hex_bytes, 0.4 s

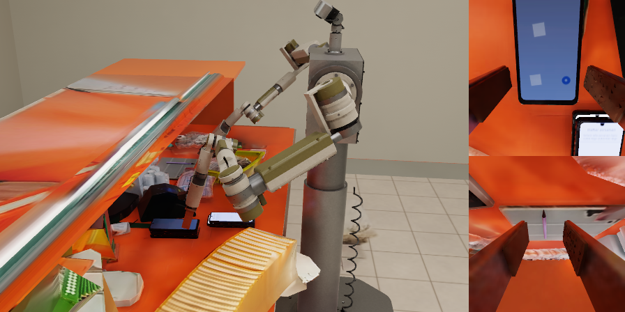R -150 805 2269, -66 75 9, -12 0 -99, 39. L -161 825 1622, -27 96 1, 5 0 100, 84. Camera 884, 0 34 94, 100 0 0

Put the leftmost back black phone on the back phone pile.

8008008008008008008866E97C35B57F97A2800000
